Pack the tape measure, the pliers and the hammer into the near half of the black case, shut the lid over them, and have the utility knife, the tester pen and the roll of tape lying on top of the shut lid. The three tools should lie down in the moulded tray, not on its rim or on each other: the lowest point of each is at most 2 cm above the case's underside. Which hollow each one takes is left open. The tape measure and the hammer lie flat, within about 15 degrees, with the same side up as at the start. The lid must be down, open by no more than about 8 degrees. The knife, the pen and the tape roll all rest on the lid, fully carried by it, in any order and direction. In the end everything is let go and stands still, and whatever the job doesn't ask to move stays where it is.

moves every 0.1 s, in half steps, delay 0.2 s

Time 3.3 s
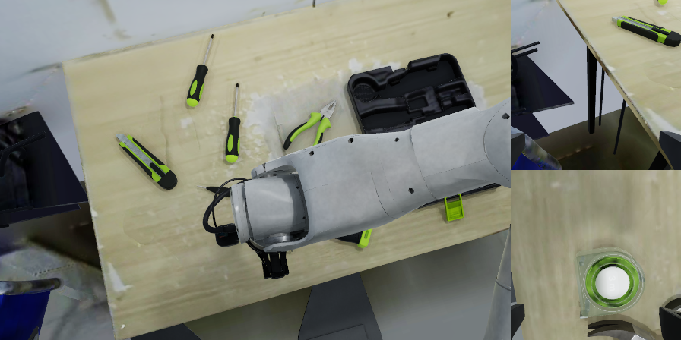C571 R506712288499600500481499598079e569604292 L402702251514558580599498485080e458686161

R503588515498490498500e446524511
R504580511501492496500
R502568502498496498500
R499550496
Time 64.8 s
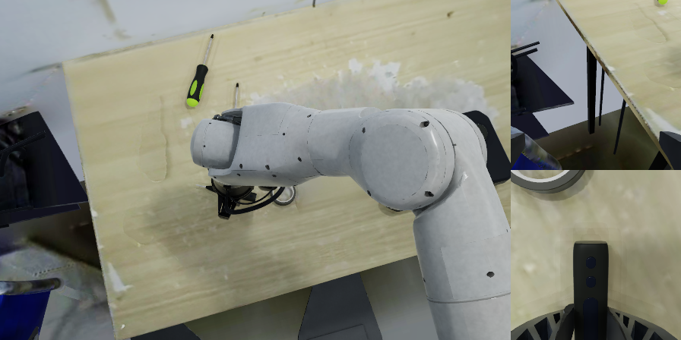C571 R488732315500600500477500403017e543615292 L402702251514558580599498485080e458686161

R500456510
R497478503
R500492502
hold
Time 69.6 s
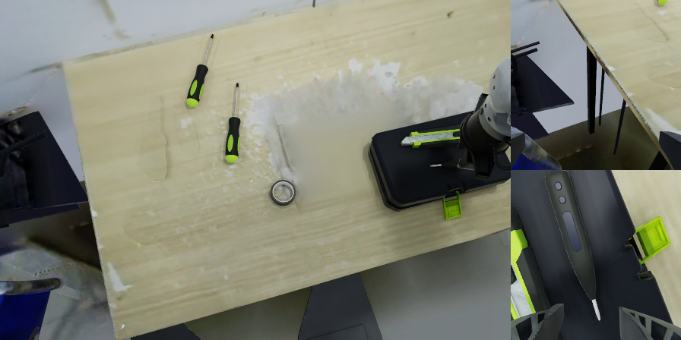C571 R584707325500600501468501405033e599588271 L402702251514558580599498485080e458686161

R363518472496566501500e457512540
R362520474496566499500
R358520473496568499500
R355522469495572497500e385494549
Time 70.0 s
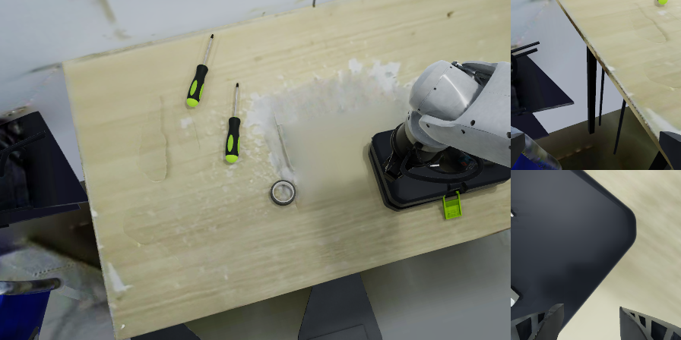C571 R557709323499600502428500431033e592589276 L402702251514558580599498485080e458686161

R397518474495550497500e406496535
R391518474495552495500e401502532
R379518480499558496500
R389516482498550498500
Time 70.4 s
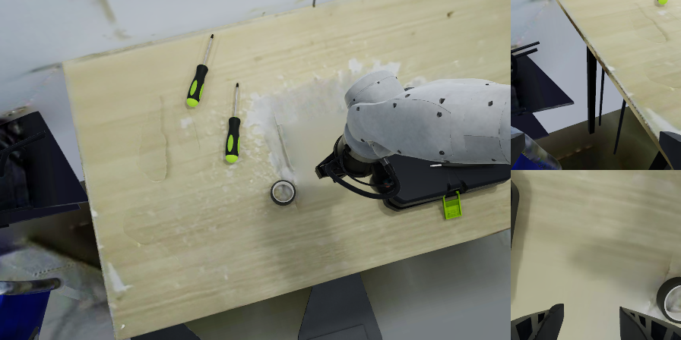C571 R535711319499600500406499467033e576589282 L402702251514558580599498485080e458686161

R412516483498540498500
R439510491500528498500
R457508491498516498500e479518512
R480506496498508500500e498514508
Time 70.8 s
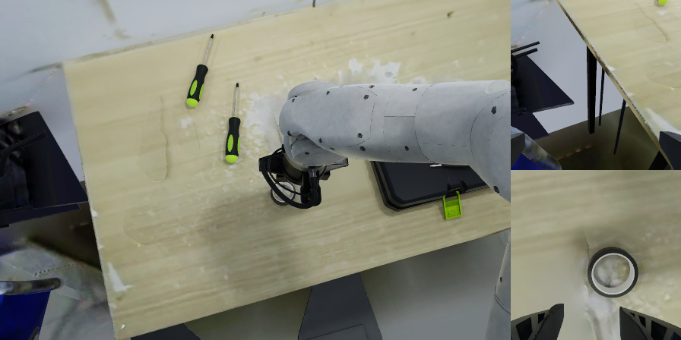C571 R516713317499600500400499498033e563591286 L402702251514558580599498485080e458686161

R491506494
R500502498
hold
hold
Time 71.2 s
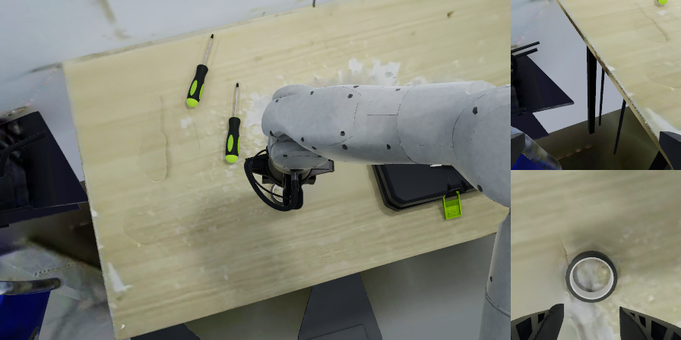C571 R514714316500600500400500501033e560593287 L402702251514558580599498485080e458686161

R500526500500500500539
R500552500500500500539
R503578497498500500526
R501590494498500500507
R504582493
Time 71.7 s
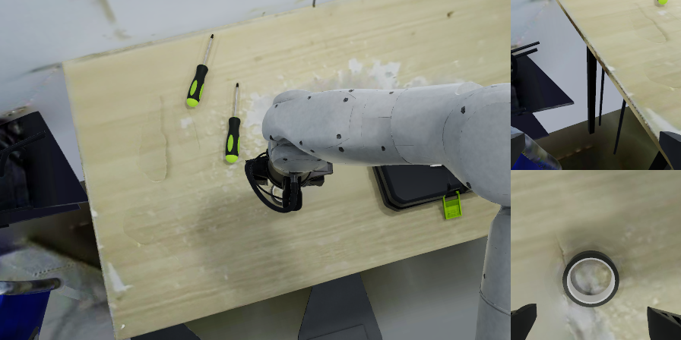C571 R513722317499600500400499501071e559598289 L402702251514558580599498485080e458686161

R502568490e498558520
R499546494e503544513
R499534494
R500518498
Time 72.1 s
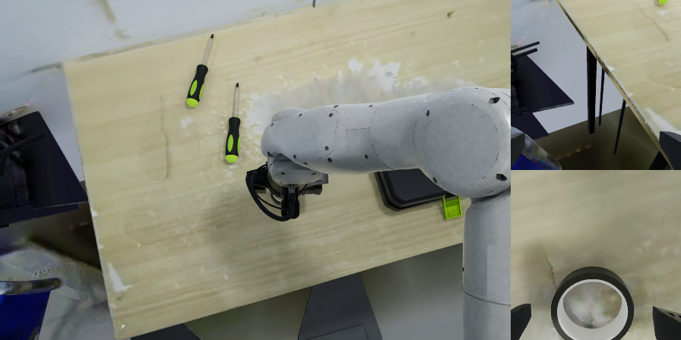C571 R514735316500600500400500501072e557607293 L402702251514558580599498485080e458686161

R498506500
R498502500
hold
R498500500500500500460
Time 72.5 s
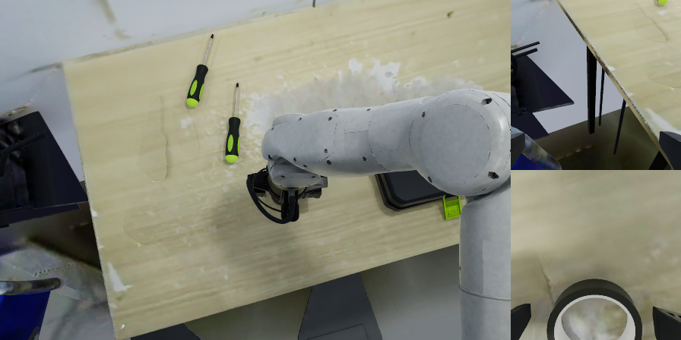C571 R514737316500600499400500502072e557610294 L402702251514558580599498485080e458686161

R498500500500500500460
R498500500500500500460
R498500500500500500460
R498500500500500500460
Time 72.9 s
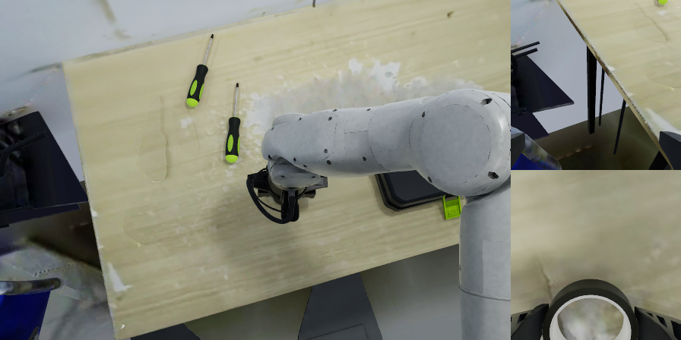C571 R514737316500600499400500502050e557610294 L402702251514558580599498485080e458686161

R500500500500500500460
R500484500
R500468500
R497444503
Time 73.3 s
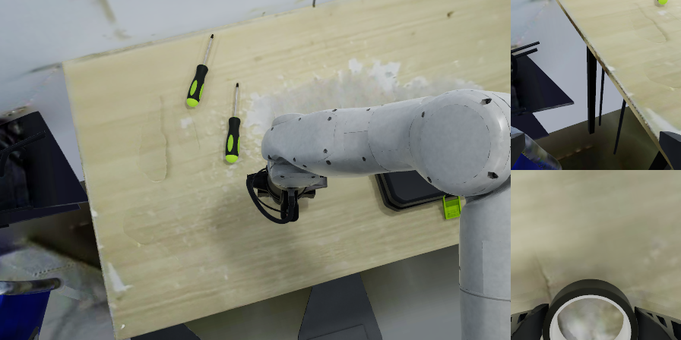C571 R514736316500600499400500502050e557608293 L402702251514558580599498485080e458686161

R499432504
R499442506
R499460506e522480493
R500480502e517494498
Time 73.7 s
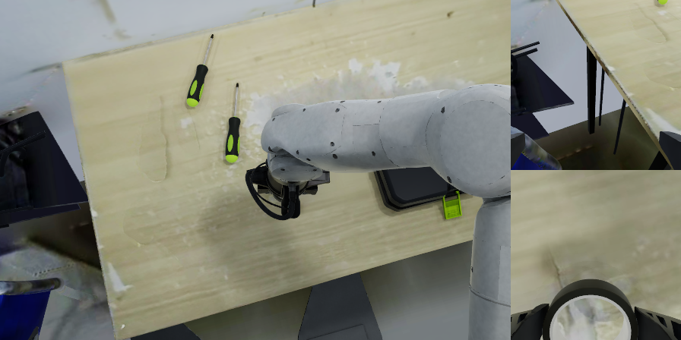C571 R514726316500600499400500502050e560603292 L402702251514558580599498485080e458686161

R500492502
hold
hold
hold
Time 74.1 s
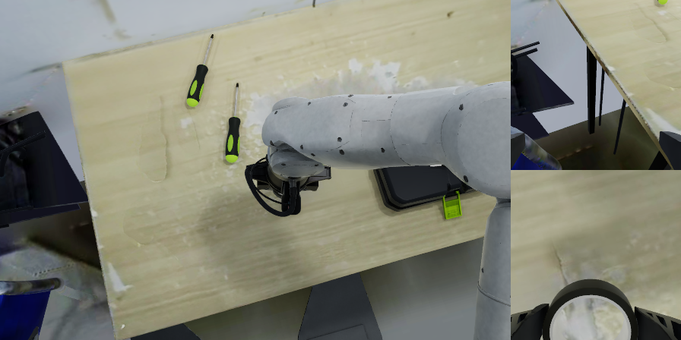C571 R514723316500600499400500502050e562600290 L402702251514558580599498485080e458686161

R502474500
R502448500
R534420505502510500490
R567406510502520500490
R609436515504532501490e619470460
R631472518503540503490e635500462
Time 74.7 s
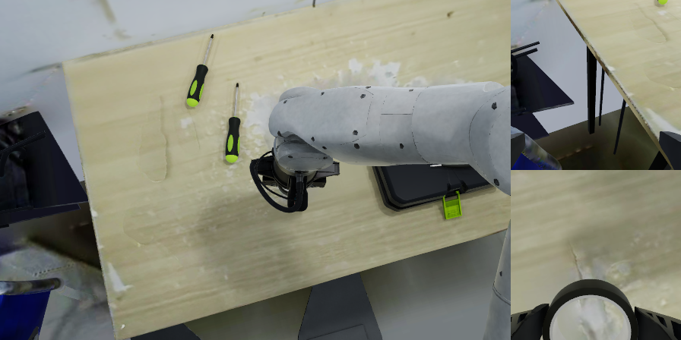C571 R521711316501600499400501508050e571595286 L402702251514558580599498485080e458686161

R647496509499546504490
R645496511499546504490
R634494513502542502490
R628496513502540502490e607536439
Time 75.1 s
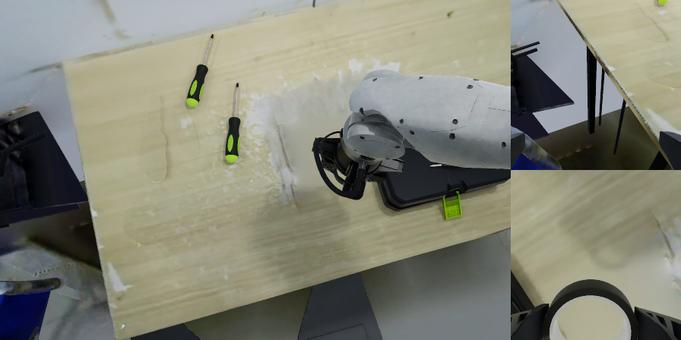C571 R549708318501600499407501536050e593594278 L402702251514558580599498485080e458686161

R602516510502532502490e585546455
R580538507501528506490
R545552502499516504490
R521558498500508502490
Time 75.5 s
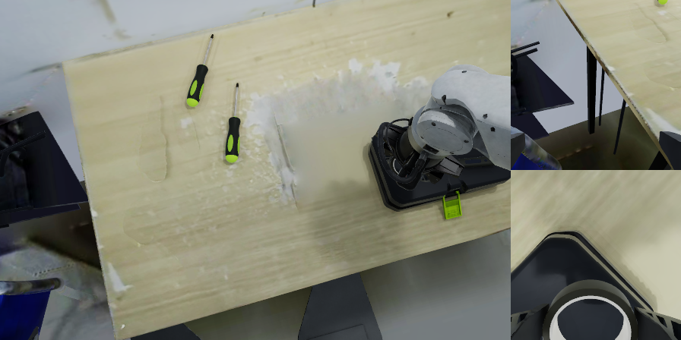C571 R571711321500600500417500556050e608599271 L402702251514558580599498485080e458686161

R505548495
R503536495
R500518498
R503508497
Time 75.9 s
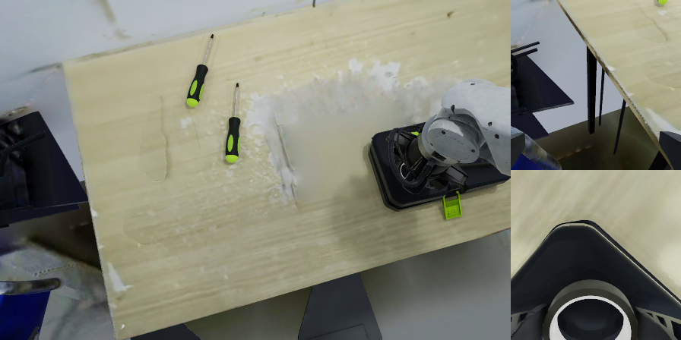C571 R573719321499600500419499559050e609603271 L402702251514558580599498485080e458686161

hold
hold
R500502500500500500514
R500502500500500500514
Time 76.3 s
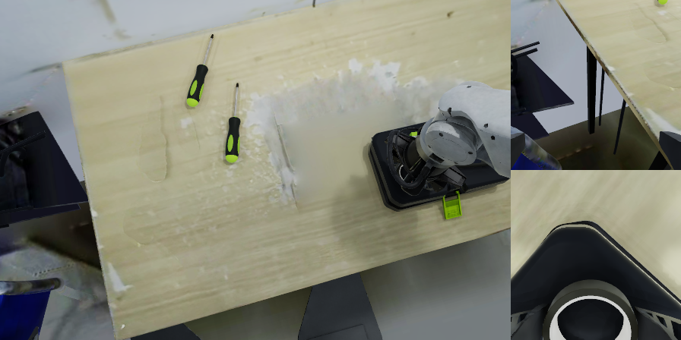C571 R573720320499600500419500558050e609604272 L402702251514558580599498485080e458686161

R500502500500500500512
hold
hold
hold
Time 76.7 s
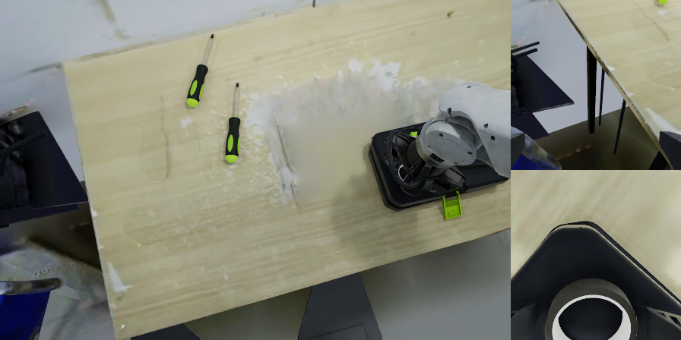C571 R573720320499600500419500558062e609603272 L402702251514558580599498485080e458686161

hold
R500474500
R500450500
R497416503
R497396505
R494402509
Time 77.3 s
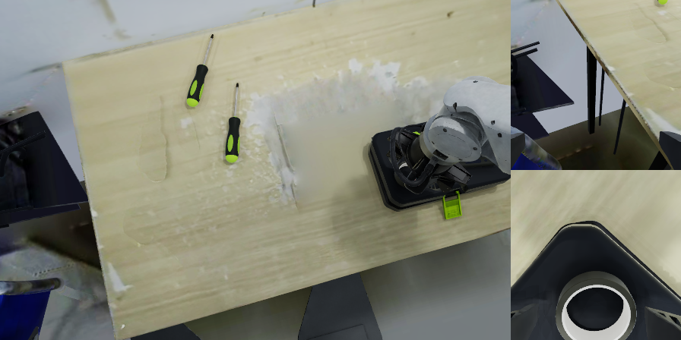C571 R574712319501600498419502558062e611601269 L402702251514558580599498485080e458686161

R494416509e524496464
R497444503e522506476
R493462505
R496482499
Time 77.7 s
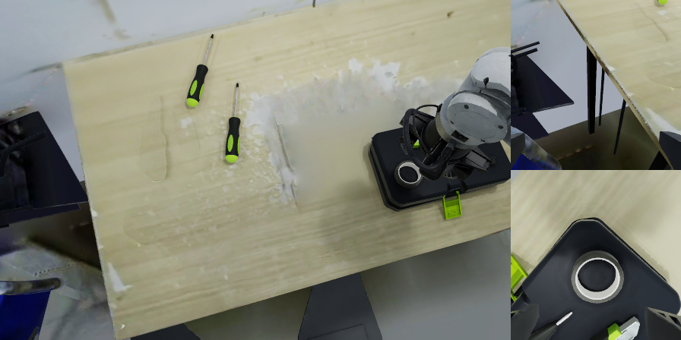C571 R574696321500600500419500558062e614598262 L402702251514558580599498485080e458686161

R498492502
hold
hold
hold
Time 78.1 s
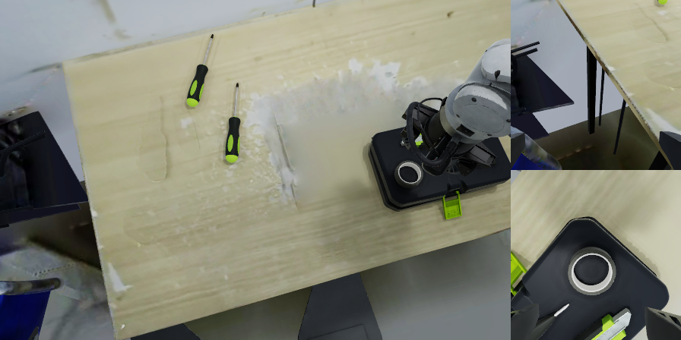C571 R573694321500600500419500559062e615598261 L402702251514558580599498485080e458686161

hold
hold
hold
hold
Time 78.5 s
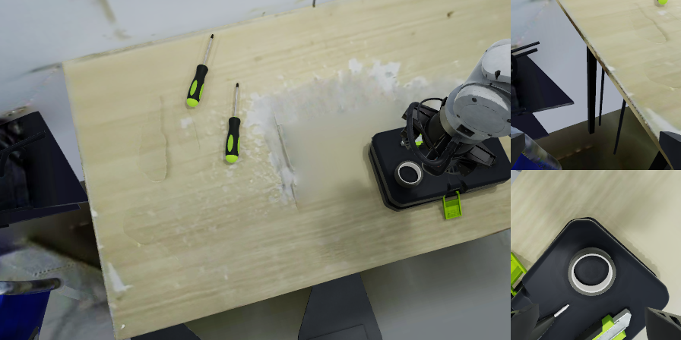C571 R573694321500600500419500558062e615598261 L402702251514558580599498485080e458686161

hold
hold
hold
hold
